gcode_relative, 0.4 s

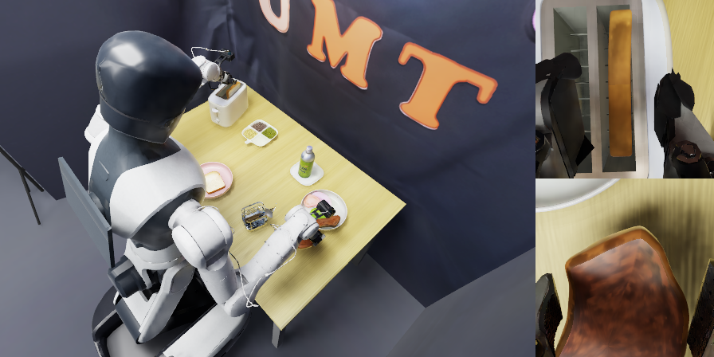R 405 -315 74, 41 2 -91, -5 -100 -4, 72. L 645 493 231, 68 18 -71, 26 -97 0, 35. Camera -118 -613 1256, 39 43 -81, 74 -67 0

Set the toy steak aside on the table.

T1 G91 G1 X-3.5 Y-1.2 Z-42.1 A0.1 B-0.1 C0.0 S61.5
T2 G91 G1 X0.0 Y0.0 Z0.0 A0.0 B0.0 C0.0 S34.8
